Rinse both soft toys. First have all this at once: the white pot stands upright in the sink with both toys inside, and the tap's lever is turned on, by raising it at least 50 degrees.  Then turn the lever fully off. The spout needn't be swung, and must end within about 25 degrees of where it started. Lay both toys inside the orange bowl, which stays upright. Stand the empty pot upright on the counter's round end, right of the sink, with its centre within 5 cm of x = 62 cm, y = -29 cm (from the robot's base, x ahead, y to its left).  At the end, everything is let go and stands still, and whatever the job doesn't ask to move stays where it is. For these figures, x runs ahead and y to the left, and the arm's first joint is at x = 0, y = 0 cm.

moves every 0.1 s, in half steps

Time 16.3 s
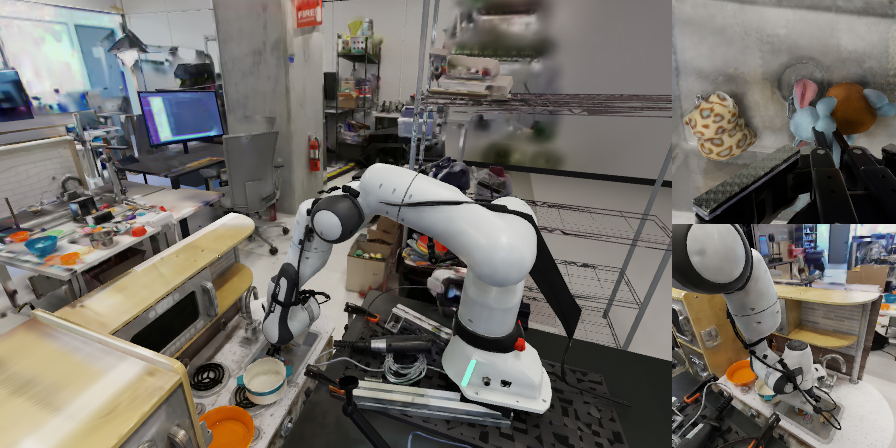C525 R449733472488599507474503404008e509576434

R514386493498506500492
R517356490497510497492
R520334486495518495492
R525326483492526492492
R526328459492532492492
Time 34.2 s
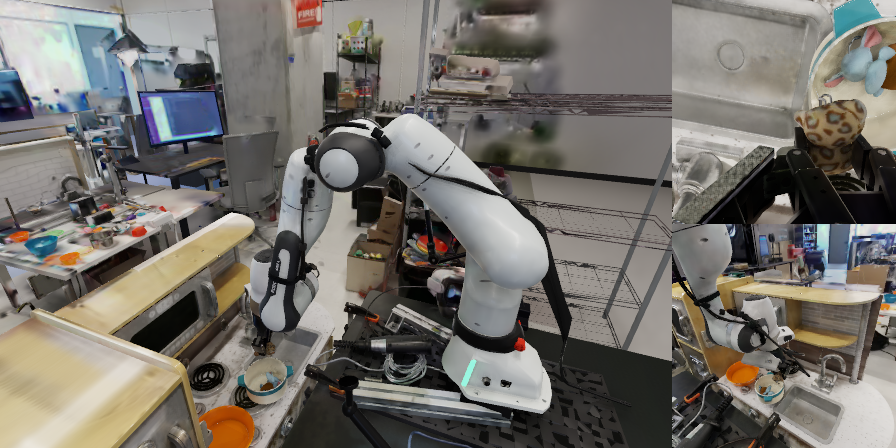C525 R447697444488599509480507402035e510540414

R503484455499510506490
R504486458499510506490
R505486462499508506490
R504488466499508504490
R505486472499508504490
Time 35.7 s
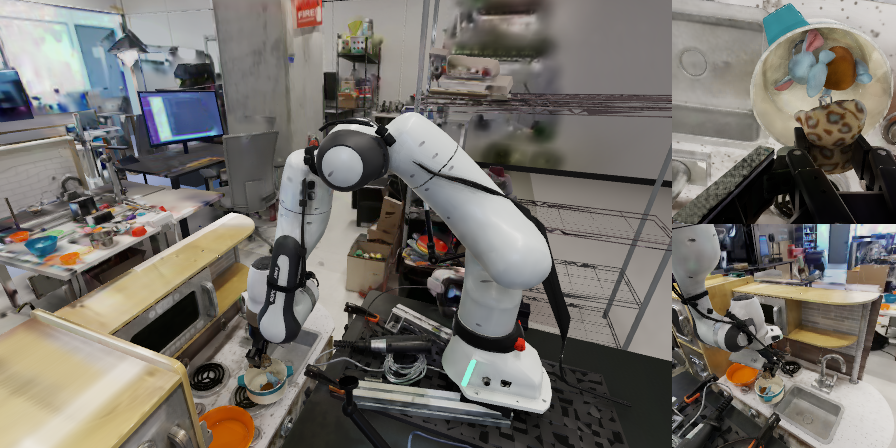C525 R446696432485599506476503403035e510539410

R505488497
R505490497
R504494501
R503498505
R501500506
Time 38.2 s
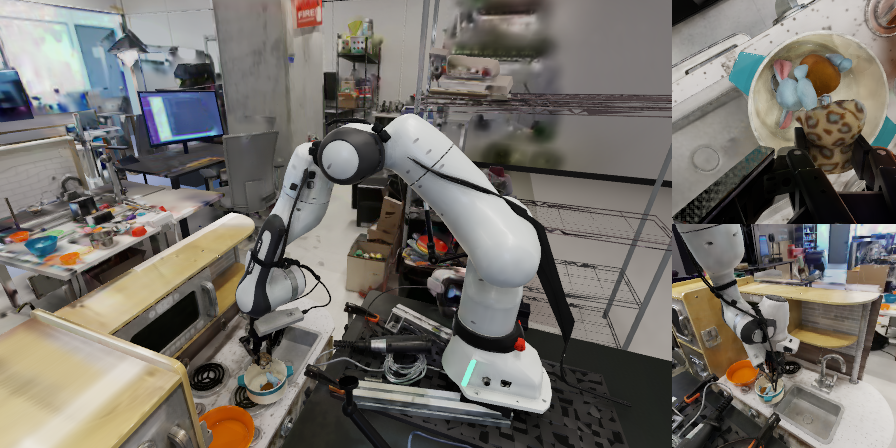C525 R448700436496598483423486438035e511542423

R481538493475536492490
R479546493481524495490
R480550489486516497490
R482542488488510499490
R482538488490506500490
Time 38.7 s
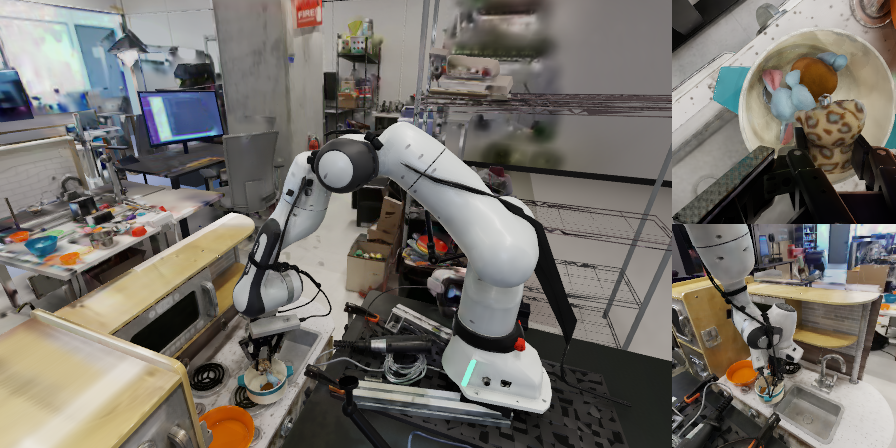C525 R447706435496597476415485450034e510548426

R482530489492504500490
R483526492492504500490
R485522492492502500490
R485522492494502501490
R486524490494502501490
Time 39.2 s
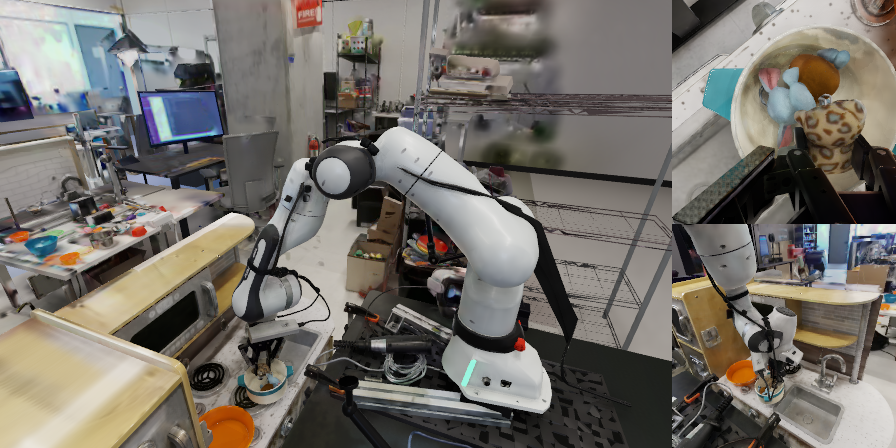C525 R446709435497597476414485451034e509551426

R486524490494502501490
R488522491494502501490
R487518493494502501490
R487514493494502501514
R487510495493502502514
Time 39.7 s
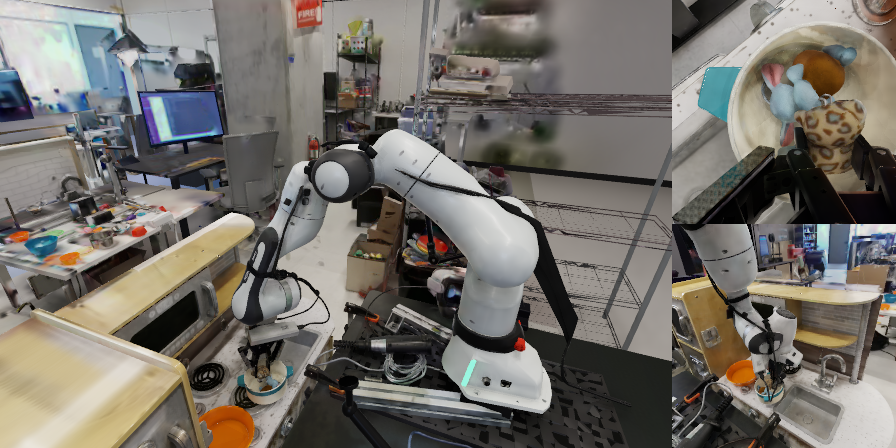C525 R446711434497597475414484451037e509553427

R489508493494502501514
R489508493494502501507
R491508496
R494506499
hold
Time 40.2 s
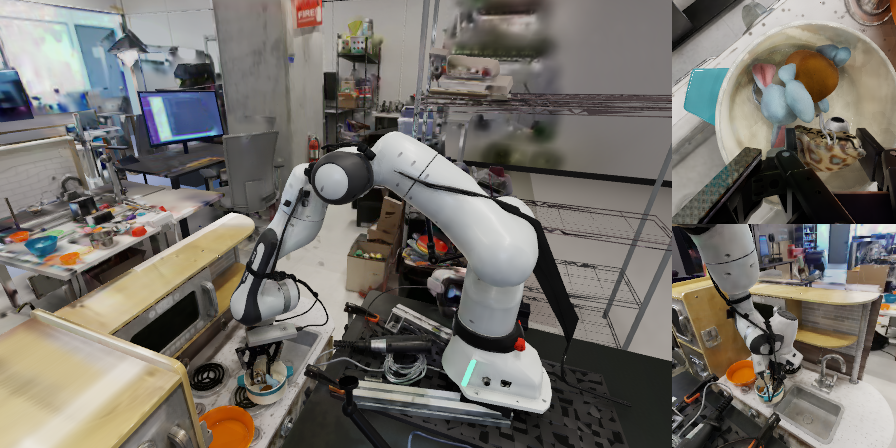C525 R444712433496596473414483452047e509555428

hold
hold
hold
hold
hold
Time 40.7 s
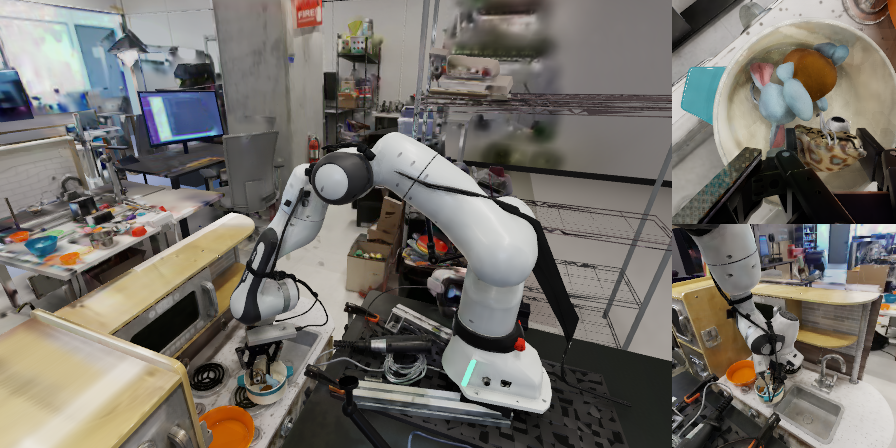C525 R444712433496596472414483452047e509554428

hold
R504498501
R504498501
R504498501
R504498501
R504498501
R504498501
R504498501
R504498501
R504498501
R504498501
hold
R504466509
R505434520
R514410528504496501500
R523398532506490501500
R535412527512478501474
R542430522516468500474
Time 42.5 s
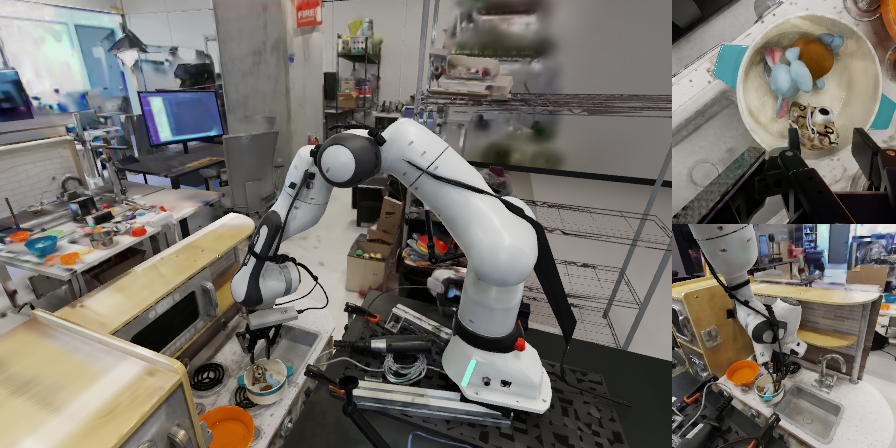C525 R445700439496597476418484445039e512545427

R547448518521460499478
R546458515525456500488
R543462517526456502500
R541462518528456505500
R540462520527454507500
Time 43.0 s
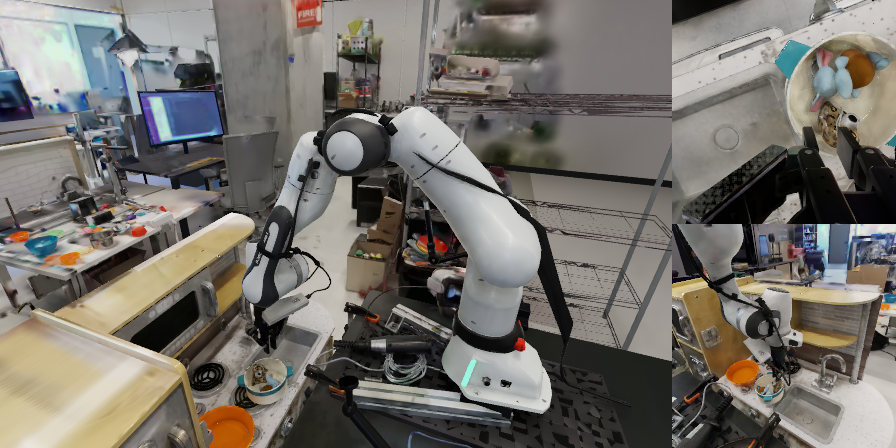C525 R453693442502599490436493423022e514536421

R540460522527454507500
R529468517519468505500
R516476510512482503500
R505482505505492503500
R499488506503496505500
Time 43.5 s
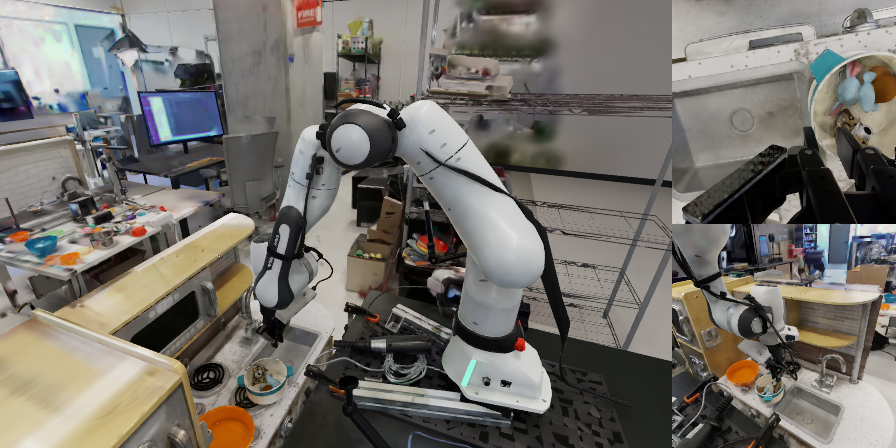C525 R458690444502600499450500414022e516531417

R497492505503498505500
R497494505
R497494503
R498494501
R498496501
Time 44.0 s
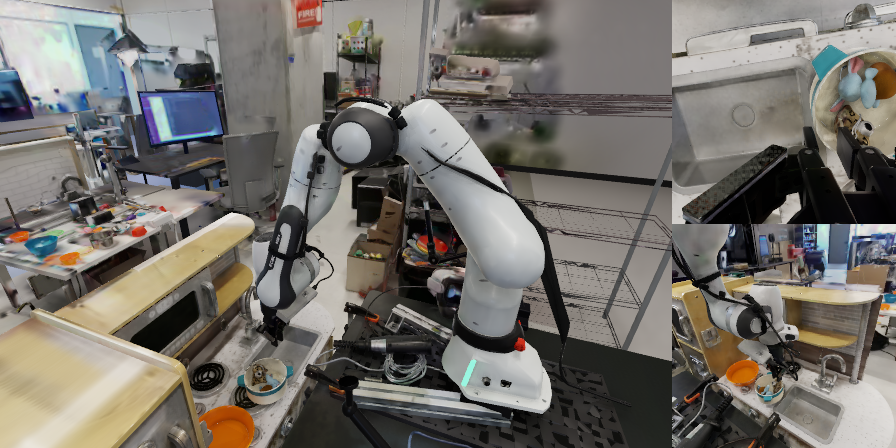C525 R457689444500600500450500413022e516531417

hold
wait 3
R500532498
R499562498
R499570498
R494586499
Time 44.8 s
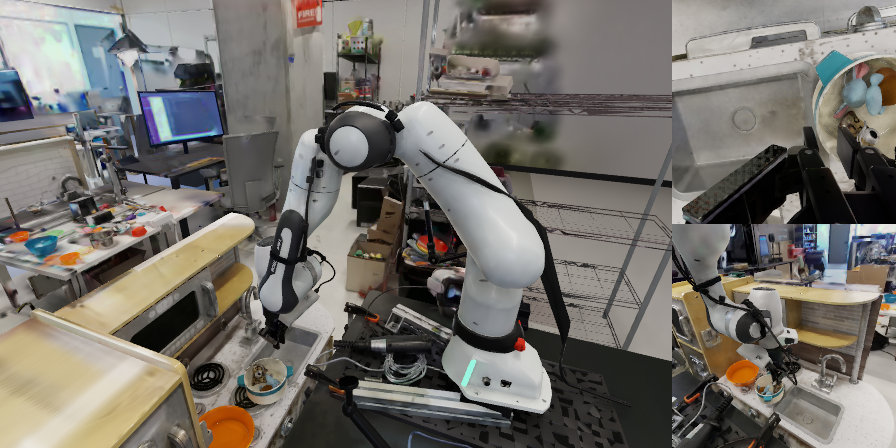C525 R459693444501600500450501413022e515533417

R488590499
R482578500
R478572499
R478564499
R478558499
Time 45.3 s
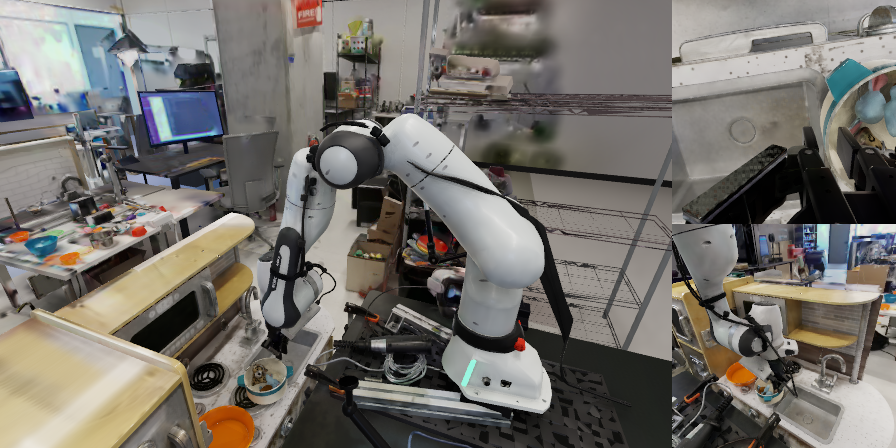C525 R460703445501600501451502413022e510541418

R480552497
R480548497
R482544498
R482540498
R483540496
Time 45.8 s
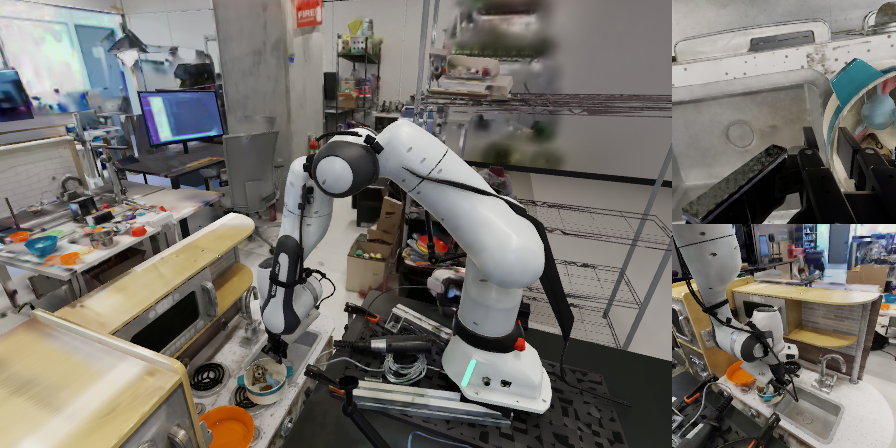C525 R459707445501600502451502413022e509545419

R483542496
R483540496
R484534496
R484530496
R484524496
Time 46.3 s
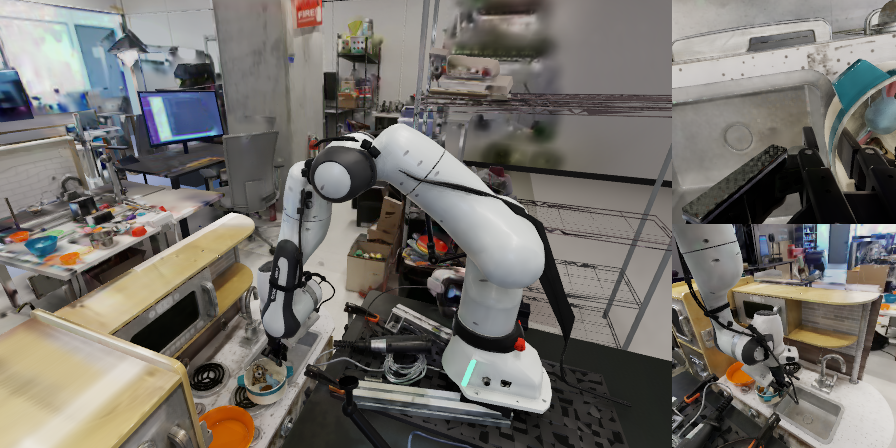C525 R459710445501600502451502413022e508548419

R484522496
R484522496
R488520497
R492516498
R496510501
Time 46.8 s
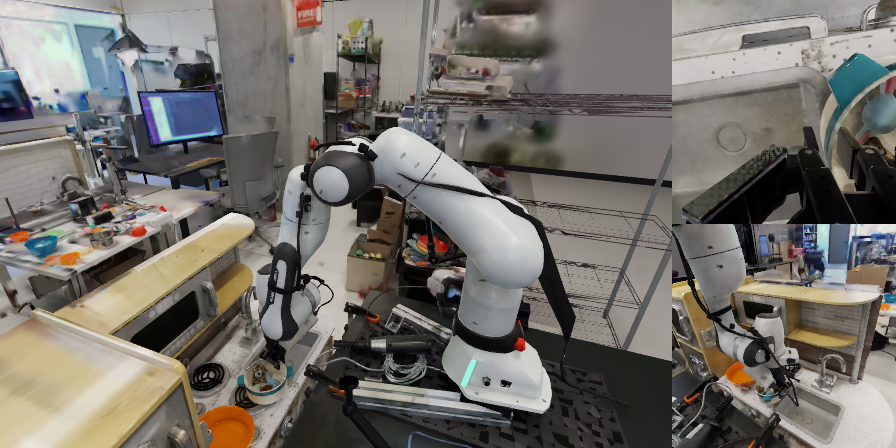C525 R457713444500600500451500413022e507550420

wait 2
R500496498
R501494496
R503496497
R502496499
R502496499
R502496499
R502496499
R504496499
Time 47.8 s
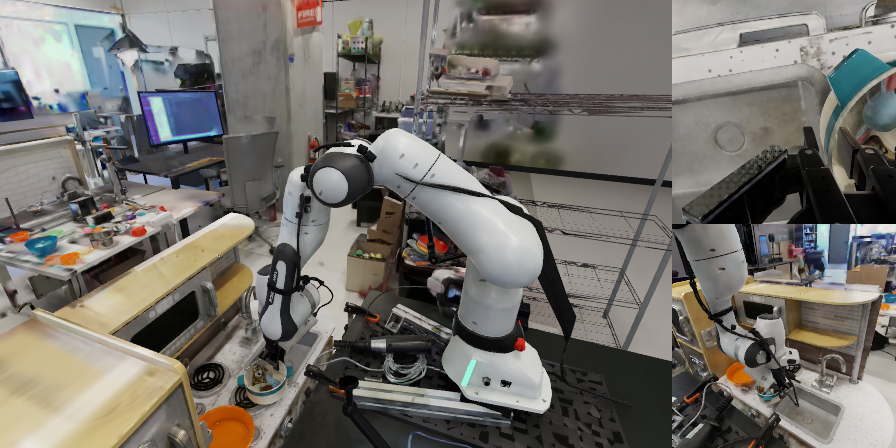C525 R457713444500600500450500413022e507551421

R502496499500500500478
R504496499500500500478
R504496499500500500481
R504496499500498500491
R504496499
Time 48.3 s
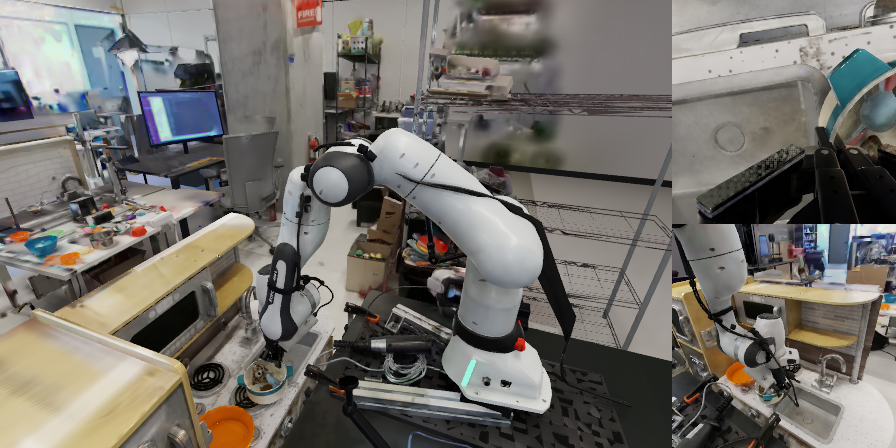C525 R457713444500600500450500413004e507551421

hold
hold
hold
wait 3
R503472505
R502446509
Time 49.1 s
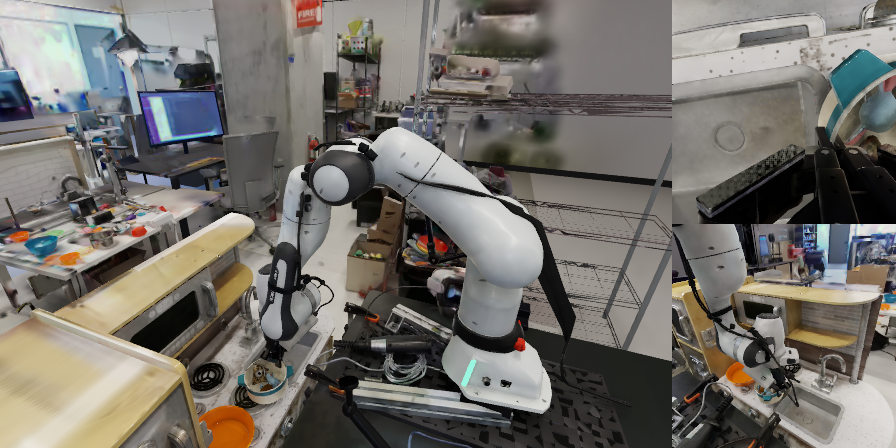C525 R457712444500600500451500413004e508549421

R505440538500498498496
R507440565500494498496
R509456564499494498496
R514472578499492498496
R515486584499490496496
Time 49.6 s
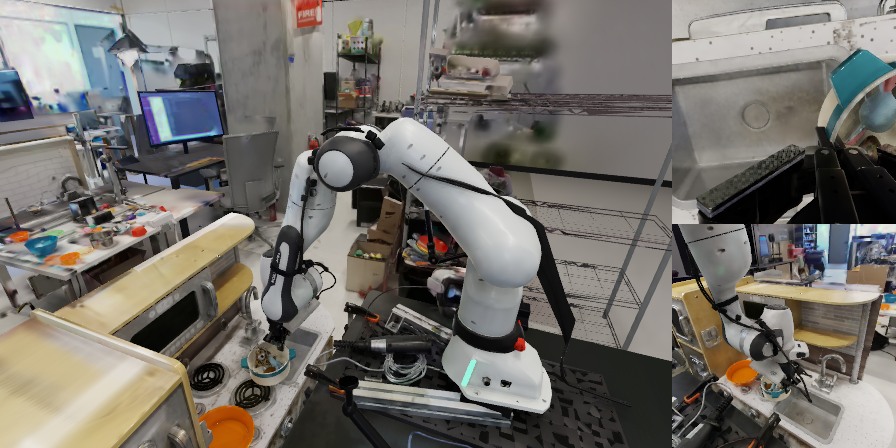C525 R458704455499600501454500411004e511544425

R510492577499490496496
R505496583499488496496
R499496590499488498496
R496500583499488498496
R495504589499488498496
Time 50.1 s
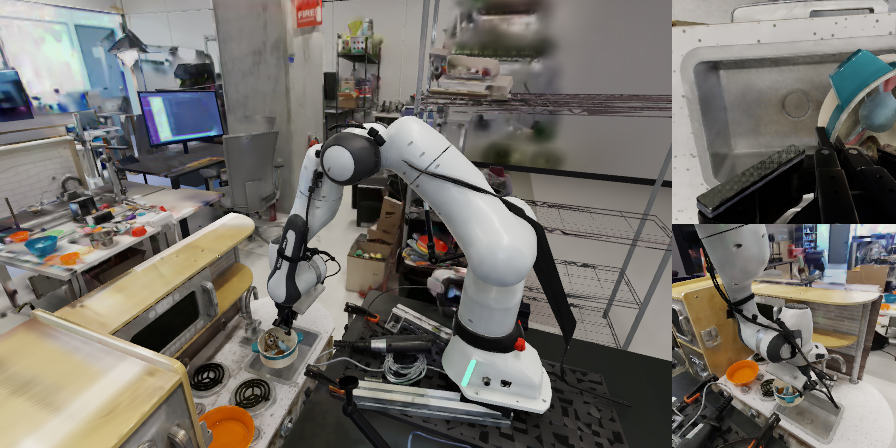C525 R462702469499600501459501409004e515544433

R494508591499488498496
R492512583499490498496
R492528584498490500496
R492544584496488499496
R489572563496492499496
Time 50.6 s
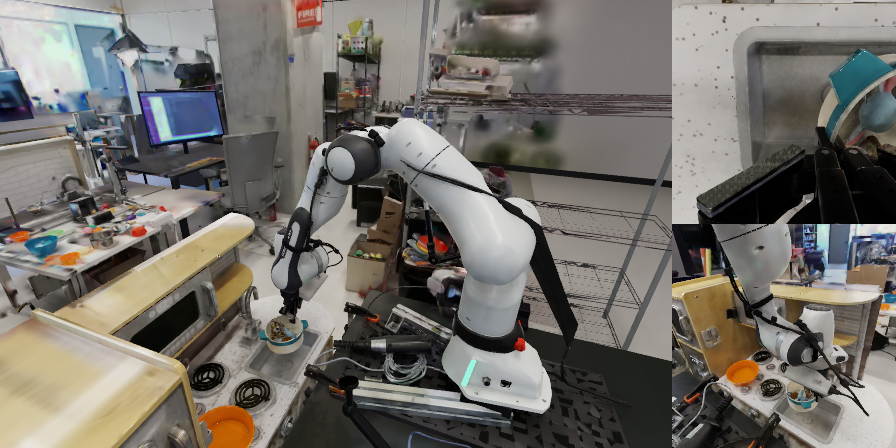C525 R464703484500600501465500406004e518548440

R485594544499494498496
R482608524
R478612513
R476588513
R475576517
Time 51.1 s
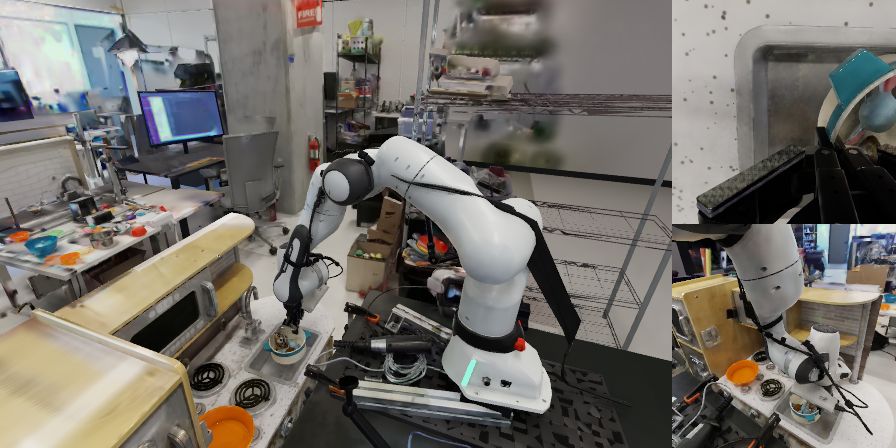C525 R465719486501600499466499406004e517561444

R477566519
R477560519
R479554518
R480550516
R480544516
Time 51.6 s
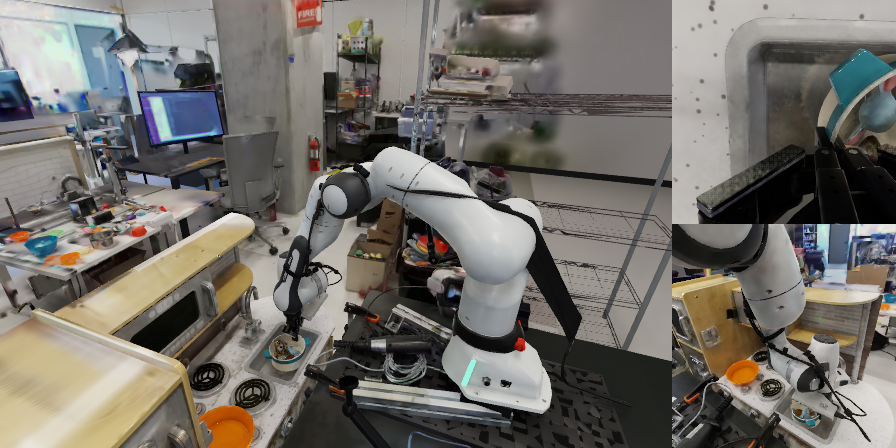C525 R464726486502600499466499406004e516569445

R480540516
R482534514
R482532514
R482532514
R482532514
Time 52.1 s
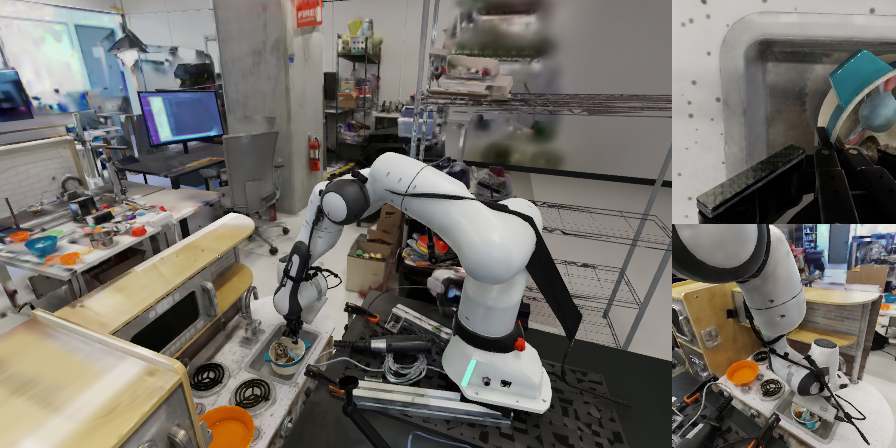C525 R464730486501600499466499406004e515573445

R485528513
R485522513
R485518513
R485514513
R485514513
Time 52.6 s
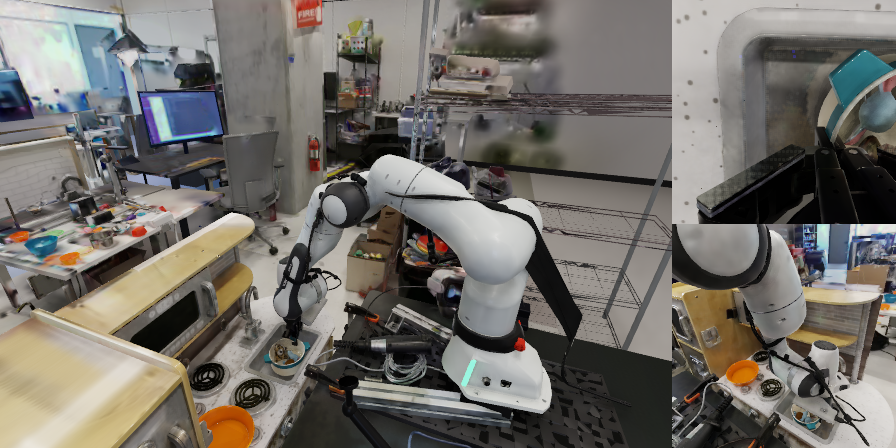C525 R463731487501600499466500406004e515575445

R487514511
R489514510
R492512506
R495508505
R497502503
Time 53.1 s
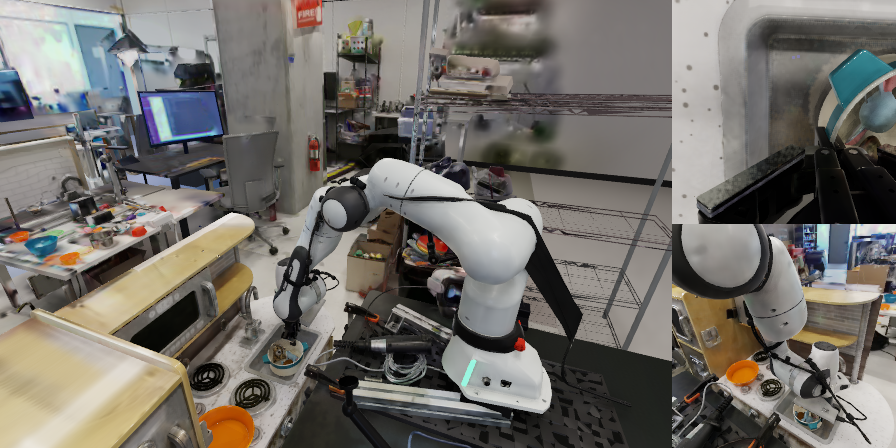C525 R462733488501600500467501405004e516577445

hold
hold
R503502497
R503502497
R503502497
R503500497
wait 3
R503500497500500500519
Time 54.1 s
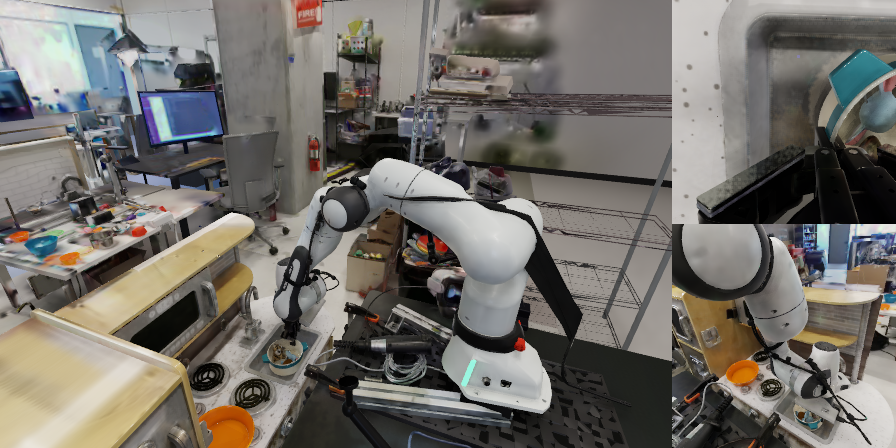C525 R462733488500600500466500406005e516577445

R502500499500500500519
R502500499500500500516
R500496500500500500507
R498494501
R497494503
R497494503
R498494501
R498494501
R498494501
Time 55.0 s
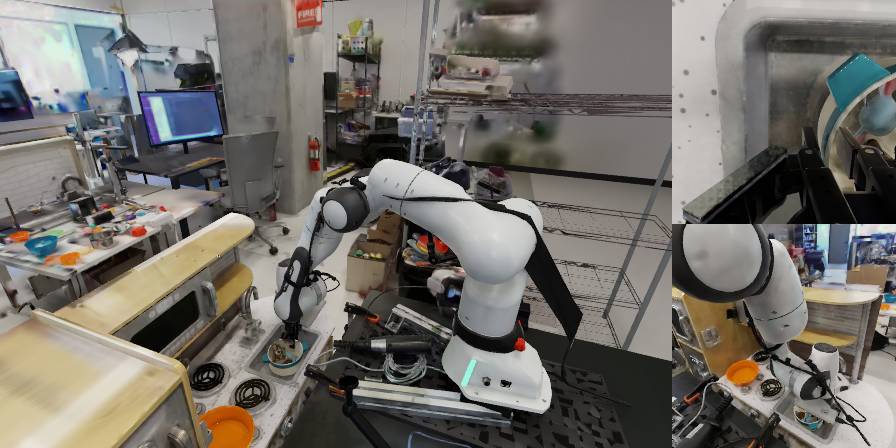C525 R462734488500600500466500406022e516577445

R500494500
R500466500
R502440499
R505408497498500500511
R510386492499500498511
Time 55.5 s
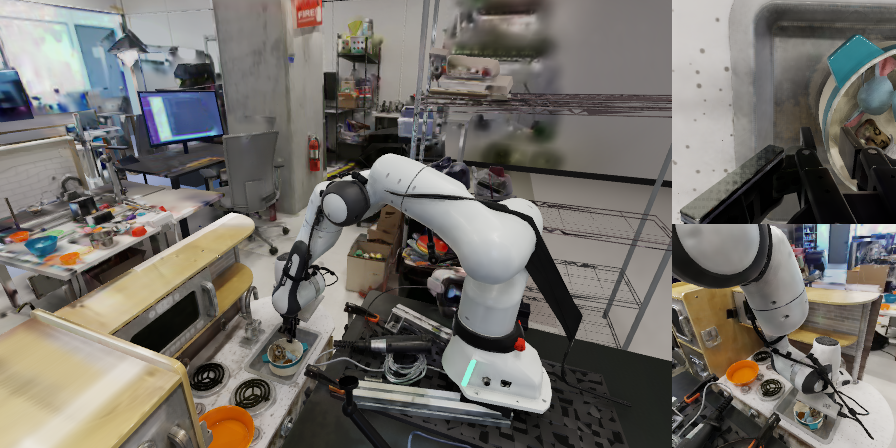C525 R460727490499600502466501406029e516572445

R515364487497500497508
R523348483
R528386478495500495500
R530426476495500495500
R530466476495500495500
